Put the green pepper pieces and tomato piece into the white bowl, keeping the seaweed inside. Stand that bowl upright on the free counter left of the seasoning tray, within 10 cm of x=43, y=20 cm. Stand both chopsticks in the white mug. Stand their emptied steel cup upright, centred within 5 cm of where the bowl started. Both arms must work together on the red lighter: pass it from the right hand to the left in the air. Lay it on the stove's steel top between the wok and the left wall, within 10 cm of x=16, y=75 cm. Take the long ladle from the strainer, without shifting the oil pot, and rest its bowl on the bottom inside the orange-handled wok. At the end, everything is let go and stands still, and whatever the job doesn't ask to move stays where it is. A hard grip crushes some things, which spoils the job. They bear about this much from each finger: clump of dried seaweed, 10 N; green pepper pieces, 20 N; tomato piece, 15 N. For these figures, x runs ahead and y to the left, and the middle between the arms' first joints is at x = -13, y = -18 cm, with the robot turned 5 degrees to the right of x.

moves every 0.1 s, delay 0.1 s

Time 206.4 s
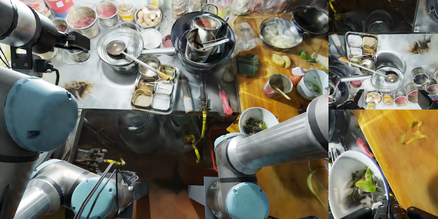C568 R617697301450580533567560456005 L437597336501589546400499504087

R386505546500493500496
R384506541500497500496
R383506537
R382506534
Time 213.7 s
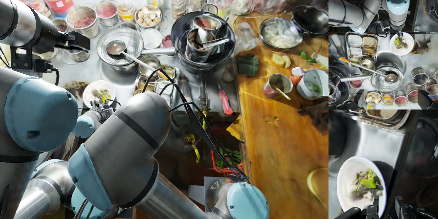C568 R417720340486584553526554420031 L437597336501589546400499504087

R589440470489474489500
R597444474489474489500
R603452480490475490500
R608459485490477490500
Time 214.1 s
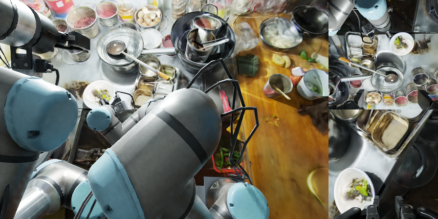C568 R440703333484590540549543424031 L437597336501589546400499504087

R611467491491479491500
R613472495492481492500
R614477499492482493500
R615481502493483494500
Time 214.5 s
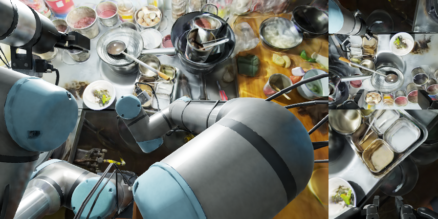C568 R463696331485594532563534430031 L437597336501589546400499504087

R615483503493484494500
R615484504493484494500
R615484504493484494500
R615484505494484494500
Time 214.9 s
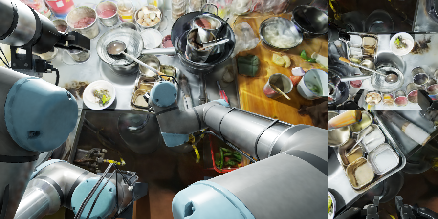C568 R491691332486596524574526438031 L437597336501589546400499504087

R615483505494485494500
R615482505494485494500
R615479506494486494510
R614476507494487495510
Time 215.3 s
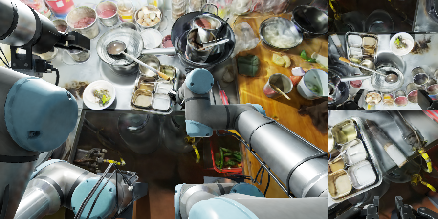C568 R522687334489598516584518448031 L437597336501589546400499504087

R614477510495488495510
R614478513496489496510
R615483514496490496500
R616488516496491496500
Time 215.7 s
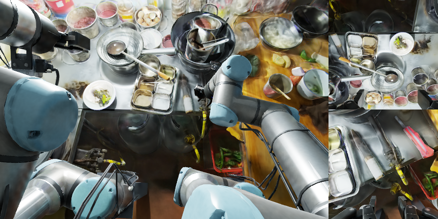C568 R546682337491599511589513455040 L437597336501589546400499504087

R617493516496492496500
R617497516496492497500
R618499516497492497500
R618501516497492497500
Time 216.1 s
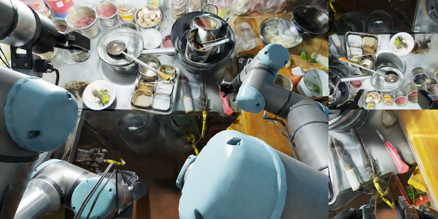C568 R577680341494600507592508462040 L437597336501589546400499504087

R618502517497492497500
R618503517496492496500
R618505517496492496500
R618506517496492496500
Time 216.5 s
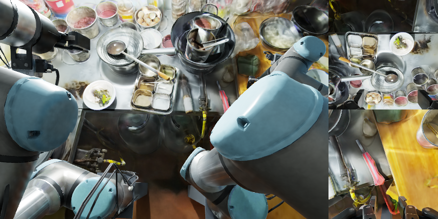C568 R601680345496600505595505468040 L437597336501589546400499504087

R615512516496492497500
R612516516497492497500
R595520513497494497500
R579522510498495498500
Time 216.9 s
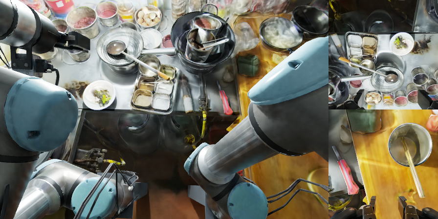C568 R631683350499600501597501475040 L437597336501589546400499504087

R554517507498497498500
R534512504
R519507502
R510503501
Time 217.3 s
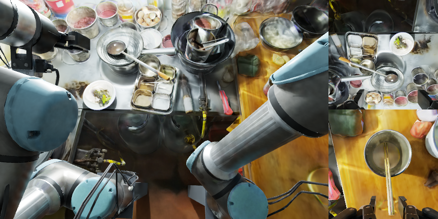C568 R643687351500600500597500478040 L437597336501589546400499504087

R506502500
R503501500
hold
hold
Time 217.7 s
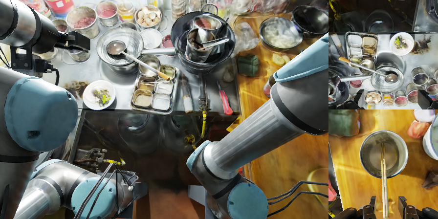C568 R645688351500600499597499478040 L437597336501589546400499504087

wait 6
R498509502501498500500
R497519504500497500500
R498530504500497500500
R498541504500497501500
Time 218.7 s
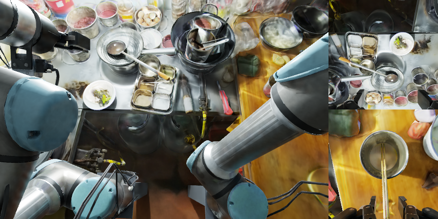C568 R645689352501600500598499478040 L437597336501589546400499504087

R499541502
R499540501
R499530501
R500520500
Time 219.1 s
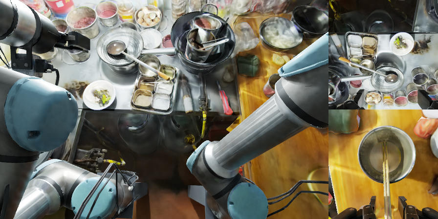C568 R644698353500600500598500480040 L437597336501589546400499504087

R500512500
R500507500
R500504500
R500503500
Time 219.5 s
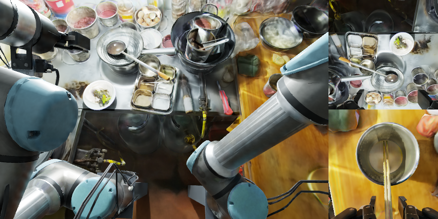C568 R644701353500600500598500480040 L437597336501589546400499504087

hold
hold
hold
hold
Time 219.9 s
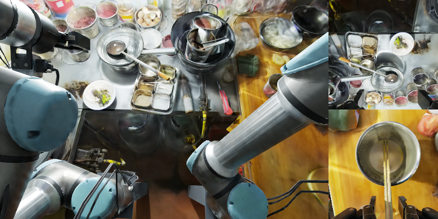C568 R644702353500600500598500481040 L437597336501589546400499504087

hold
hold
R500499500500500500460
R500499500500500500460
R500499500500500500460
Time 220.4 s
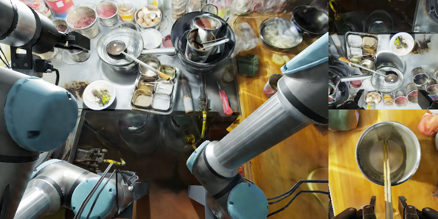C568 R644702353500600500598500481040 L437597336501589546400499504087

hold
R501499500500500499471
R501499500500500499487
R501499500500500499490
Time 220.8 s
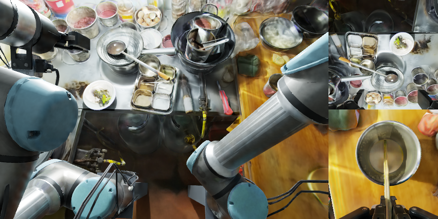C568 R644702352500600500598500481010 L437597336501589546400499504087

R501499500500500500490
R500500500500500500490
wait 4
R499489499
R499477497
R499451494
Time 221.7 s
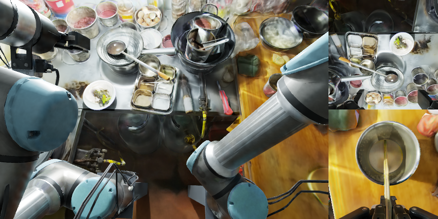C568 R644701352500600500598500481010 L437597336501589546400499504087

R499428492
R510414491
R520407490502500500490
R547430494503500499490
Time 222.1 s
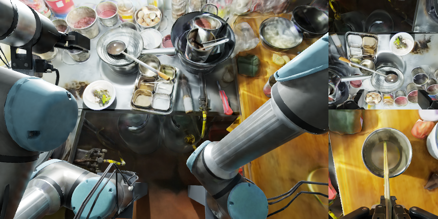C568 R645687351500600500598500481010 L437597336501589546400499504087

R572456497505501499490
R592480500506501498490
R606497503507501498490
R611507504507501499490
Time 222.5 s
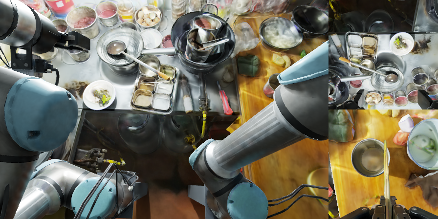C568 R659674350501600503598500480010 L437597336501589546400499504087

R612512504507501499490
R597512503506501499490
R581511502505500499490
R556508501503500499490
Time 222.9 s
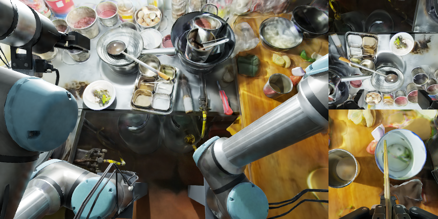C568 R685676351502600509598500480010 L437597336501589546400499504087

R535505501
R519503500
R510502500
R505502500
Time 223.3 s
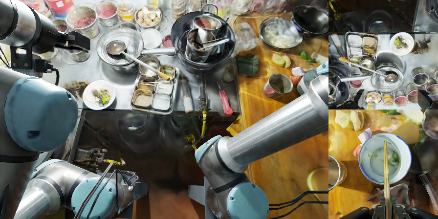C568 R695677351503599511598500480010 L437597336501589546400499504087

R502501500
hold
hold
hold
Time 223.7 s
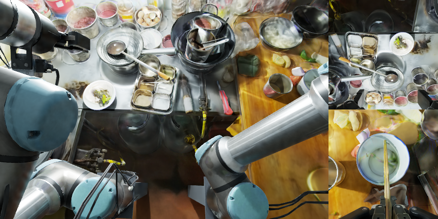C568 R696677351503599511598500480010 L437597336501589546400499504087

hold
R498510502
R496520503
R496537504
R495552505
R496562504
R497567503
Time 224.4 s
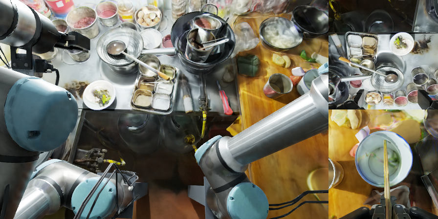C568 R695686352503599511598500480010 L437597336501589546400499504087

R498560502
R499551501
R499539500
R499529500
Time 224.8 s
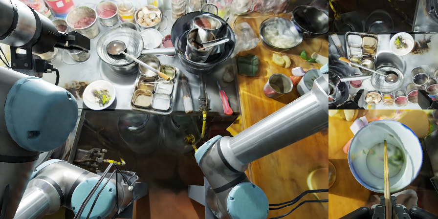C568 R695699353503599511598500480010 L437597336501589546400499504087

R499519500
R499512500
R499507500500500500520
R499504500500500500520
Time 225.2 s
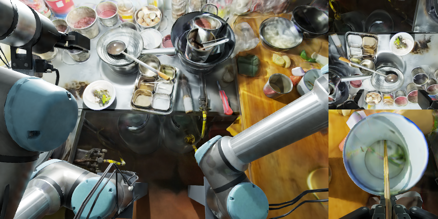C568 R695704353503599511598500480010 L437597336501589546400499504087

R499502500500500500520
R499501500500500500520
R499500500500500500514
hold
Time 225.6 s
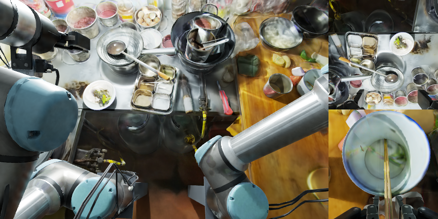C568 R695705353503599511598500480030 L437597336501589546400499504087

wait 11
R501488500
R501475500
R495450502500499500500
R490429503499498500500
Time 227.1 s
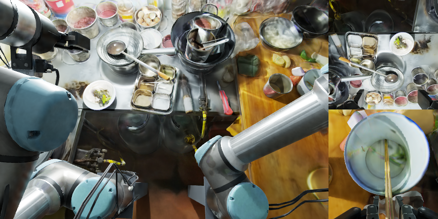C568 R695703353503599511598500480030 L437597336501589546400499504087

R463443511498492498506
R438463518497487497506
R416489524496483496506
R400510527495480495506
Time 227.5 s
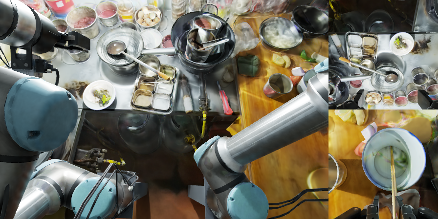C568 R688689355503599510599498485032 L437597336501589546400499504087

R394521529494479495500
R390527530494478494500
R391529530494478494500
R392530529494478495500
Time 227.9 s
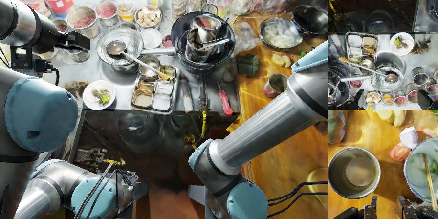C568 R663693362506600506600494502036 L437597336501589546400499504087

R408526524495481495500
R423521520496484496500
R448515513497489497500
R468509508498493499500
